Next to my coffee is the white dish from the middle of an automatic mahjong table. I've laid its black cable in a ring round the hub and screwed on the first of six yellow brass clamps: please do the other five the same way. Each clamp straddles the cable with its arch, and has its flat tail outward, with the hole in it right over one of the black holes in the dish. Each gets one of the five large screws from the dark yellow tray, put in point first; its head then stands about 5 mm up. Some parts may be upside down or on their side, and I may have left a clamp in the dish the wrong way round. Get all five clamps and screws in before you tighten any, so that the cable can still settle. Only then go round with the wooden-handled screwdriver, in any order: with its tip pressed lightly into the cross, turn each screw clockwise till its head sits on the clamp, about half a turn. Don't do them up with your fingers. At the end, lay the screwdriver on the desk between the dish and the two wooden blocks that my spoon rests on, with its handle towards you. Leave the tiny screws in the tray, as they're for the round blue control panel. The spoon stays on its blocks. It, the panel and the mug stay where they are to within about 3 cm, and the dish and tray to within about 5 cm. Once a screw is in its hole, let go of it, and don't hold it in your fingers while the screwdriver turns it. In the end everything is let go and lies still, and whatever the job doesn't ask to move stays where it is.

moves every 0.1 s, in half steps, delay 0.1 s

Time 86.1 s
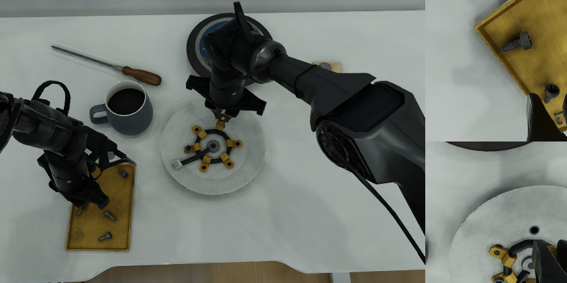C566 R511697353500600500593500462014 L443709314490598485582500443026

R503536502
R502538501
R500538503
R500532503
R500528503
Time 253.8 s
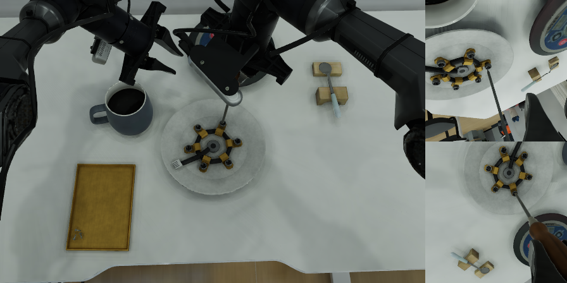C566 R513650348493599510423488563021 L488676367563578503538466586029

R499504504
R499504502
R499506502
R499506502
R499506502
R500506500
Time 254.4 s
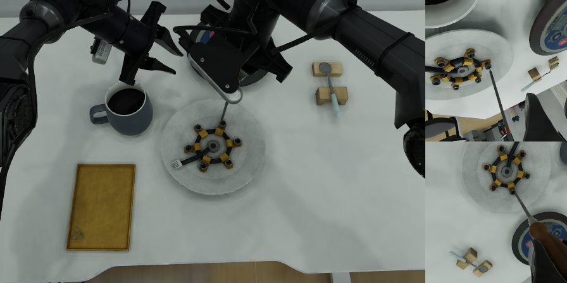C566 R513649348492599510423487563021 L488676367563578503538466586029

R500504500
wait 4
R500504500
R500506500
R501508498498502499490
R502512497
R502512497
R502512497497500498490
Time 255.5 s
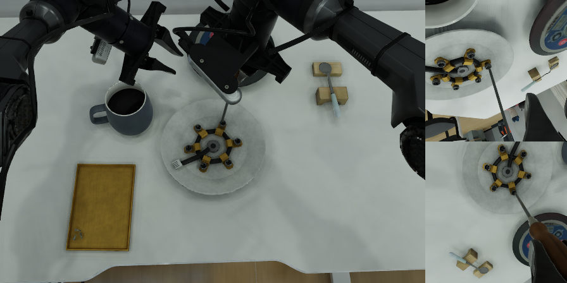C566 R513651348493599510423488563021 L488676367563578503538466586029

R502512497
R502510497
R501504498
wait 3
R500506500
R500506500
R500506500
R501506498
R500518500
R500520500
R500520500496544505490
R500520500493588509490
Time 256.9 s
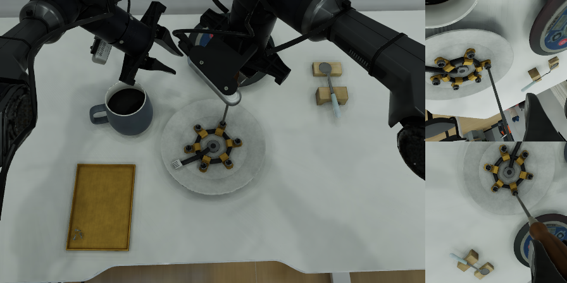C566 R513652348493599509426489566021 L488676368563578503537466586029

R500522500488622511490
R500520497487632513490
R501520498487634513490
R500520497487636513490
R500520497487636513490
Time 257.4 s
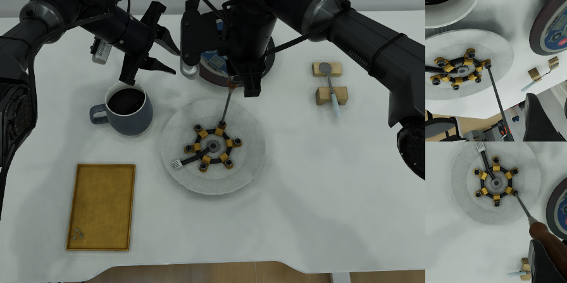C566 R514652349493599509506491599021 L488676368563578503537466586029

R500520497487636513490
R498520499487634513490
R498520499487634513490
R498520499487634513490
R498520499486636514490
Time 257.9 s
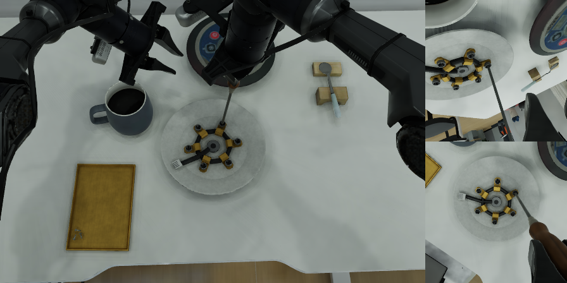C566 R514652348493599509585501552021 L488676368563578503537466586029

R498520499486636514490
R498520499486636514490
R498520499487636513490
R498520499487636513490
R498520499486636514490
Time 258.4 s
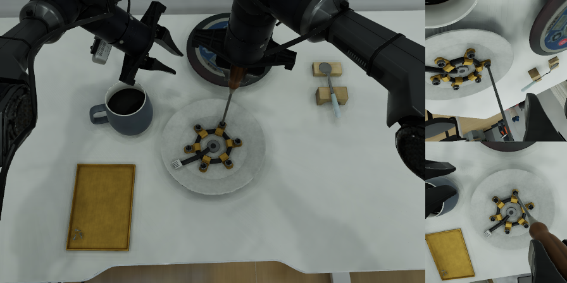C566 R514653348494599509591510460021 L488676368563578503537466586029

R498520499486634514490
R498520499486634514490
R497522500486636514490
R497522500490592510490
R497522500495550503490
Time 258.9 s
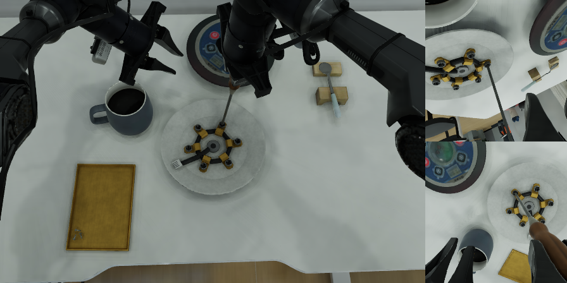C566 R513653347493599509524510403021 L488676368563578503537466586029

R499522502497516500490
R497520500
R497520500
R497522500
R500500500500500500490
R500500500
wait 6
R502490497
R505476494503500502490
R507464491505500504490
R509454489506500505490
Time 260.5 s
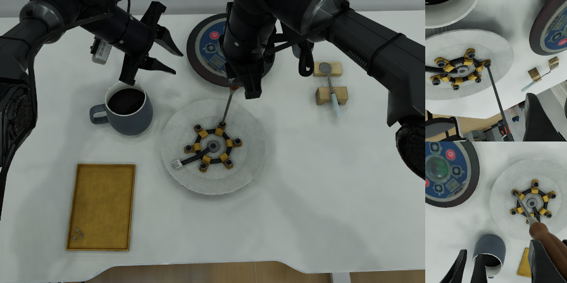C566 R514653347493599509518510402021 L488676368563578503537466586029

R507456491510454497490
R504462495515406491490
R504470495517370485490
R504474495516358482490
R504474495518354481490
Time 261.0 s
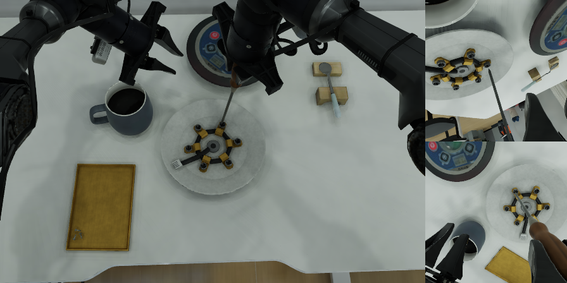C566 R514650347492599510569513429021 L488676368563578503537466586029

R504474495518354481490
R502474497518352481490
R504474495518352481490
R514472483513392487490
R521470471508434493490
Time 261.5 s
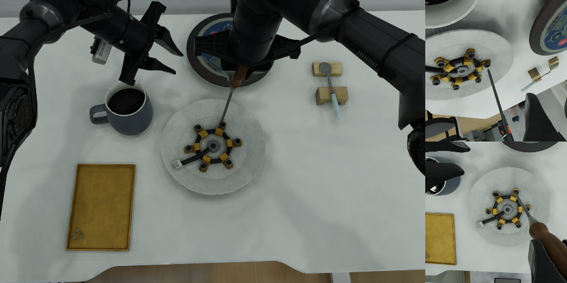C566 R515650346492599509598506520021 L488676368563578503537466586029

R520470472505470497490
R519474477504484498490
R515478481506486499490
R515480481504488498490
R512478484504488498490
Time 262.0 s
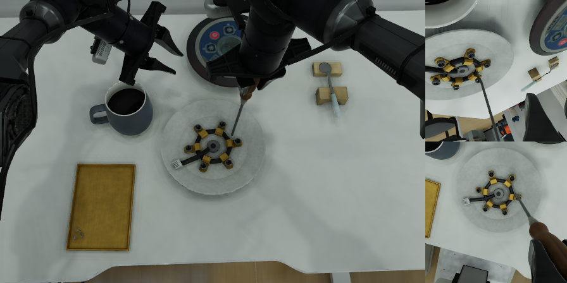C566 R519650341494600507594504533021 L488676368563578503537466586029

R509478489506490499490
R505476494510446497490
R502476497513400493490
R501474498516366490490
R500474500517356488490
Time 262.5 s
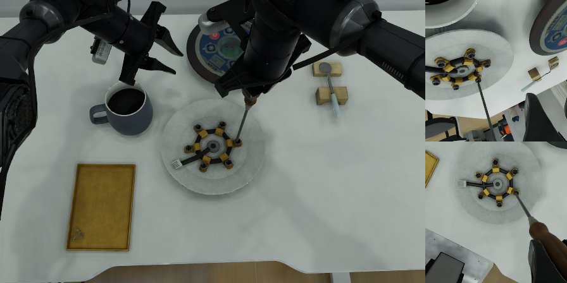C566 R520651340494600506572500570021 L488676368563578503537466586029

R500474500518354486490
R502474501518352486490
R500476500518352486490
R501476498517352488490
R500476497517352488490
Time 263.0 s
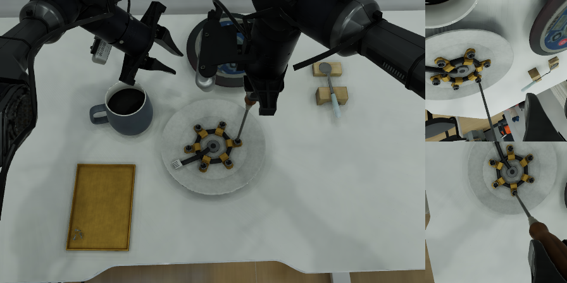C566 R520650340494600507478492597021 L488676368563578503537466586029

R498474499517352488490
R498480499512398492490
R500486497505446497490
R500490497503482500490
R500492497
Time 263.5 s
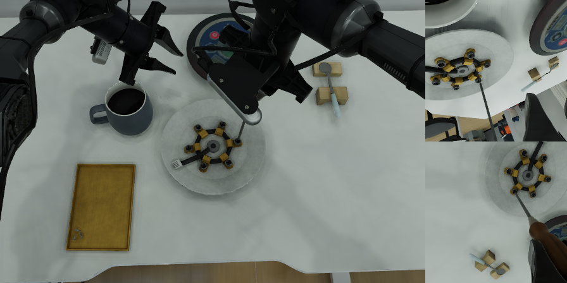C566 R520650340495600507424491564021 L488676368563578503537466586029

R500492497
R500490497
R502488497
R501488496
R501490496
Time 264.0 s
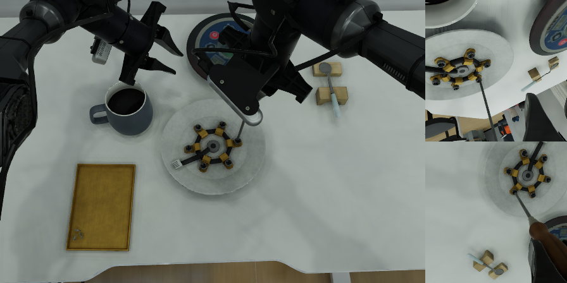C566 R520651340494600507423491563021 L488676368563578503537466586029

R501488498
R500488500
R498492499
R498494499
hold
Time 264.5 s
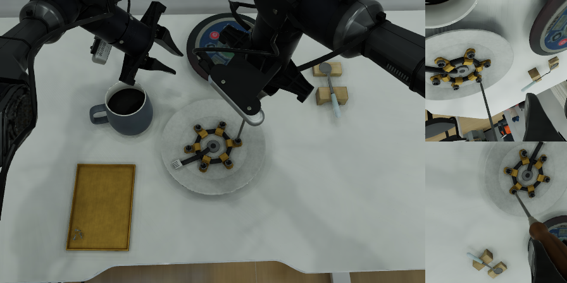C566 R520650340494599508423490563021 L488676368563578503537466586029

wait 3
R500504500498500499490
R500506500
R498510499
R498512499497500498490
R498514499
R500516497
R498516499
R498514499
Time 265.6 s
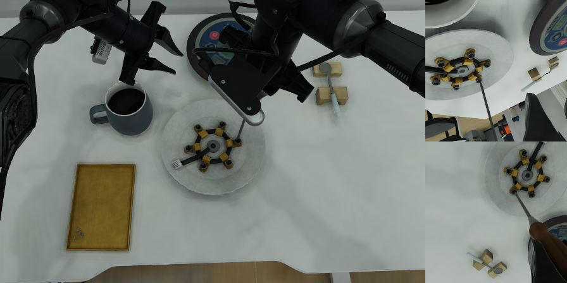C566 R520650340494600508423490563021 L488676368563578503537466586029

R498514499
R500512497
R500512497
R500510497
R498506499
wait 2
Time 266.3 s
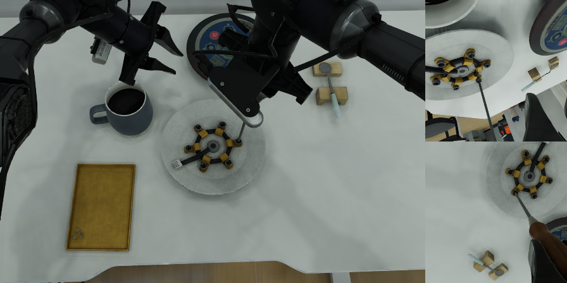C566 R520652340495600507423492563021 L488676368563578503537466586029

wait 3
R500504500
R500504500
hold
R501504498
R500516500
R500520500
R500520500496544502490
R500518500492588507490
R500518500491620508490
R500518500490632510490
R500518500490634510490
R501520498490634510490
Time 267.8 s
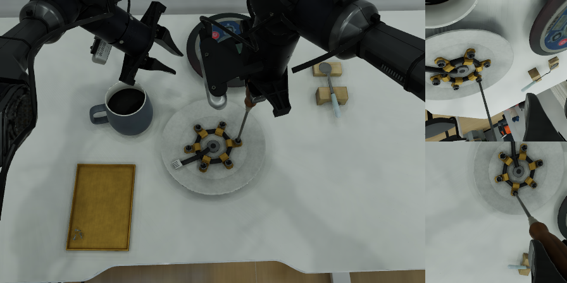C566 R520652340495600507487492599021 L488676368563578503537466586029

R501520498488634508490
R501520498488634508490
R501520498488634508490
R501518498488634508490
R500518500488636508490
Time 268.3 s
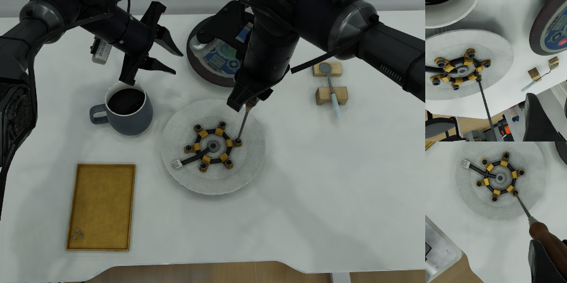C566 R521652340495600507573499568021 L488676368563578503537466586029

R500518500488636508490
R501518498488636508490
R501516498490636510490
R501516498488634511490
R501518498488634511490
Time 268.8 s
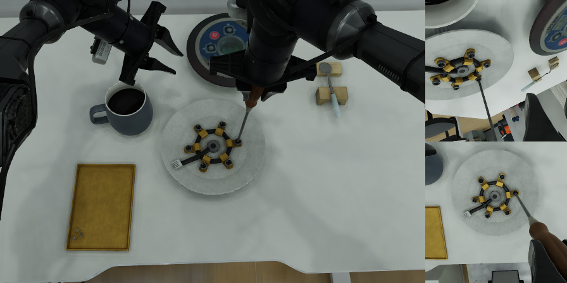C566 R520653339495600507598506479021 L488676368563578503537466586029

R500518500488634511490
R500518500490636510490
R498518499488636511490
R500518500488636511490
R500518500492592507490
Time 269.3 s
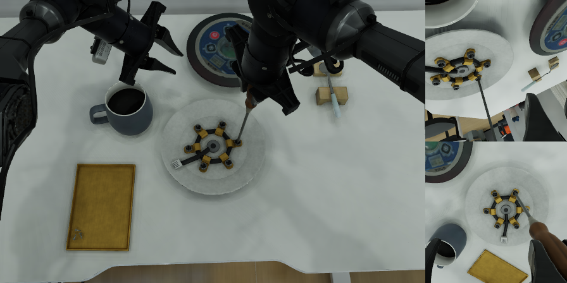C566 R520653339495600507539508408021 L488676368563578503537466586029

R500518500495548503490
R500518500497514500490
R500518500
R500518500
R502518501
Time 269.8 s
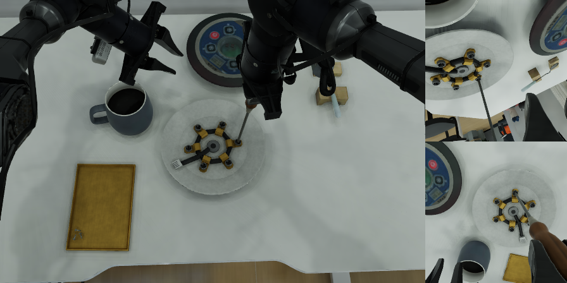C566 R520653339495600507519507402021 L488676368563578503537466586029

R500500500500500500490
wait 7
R504488498502500501490
R506476492503500502490
R509464489505500504490
R510454487506500505490
R506458492510454500490
R502468497512406494490
R501478498514368488490
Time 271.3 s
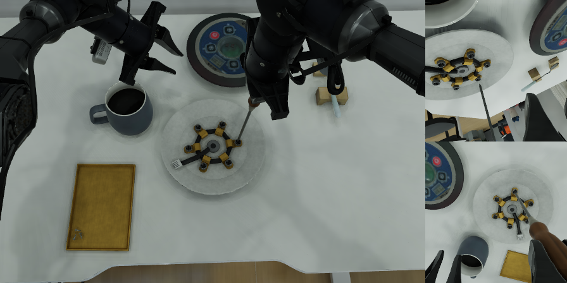C566 R521649338493599509537511408021 L488676368563578503537466586029

R502482497516356487490
R502482497515354484490
R502482497515354484490
R503480500515352484490
R503480500515352484490
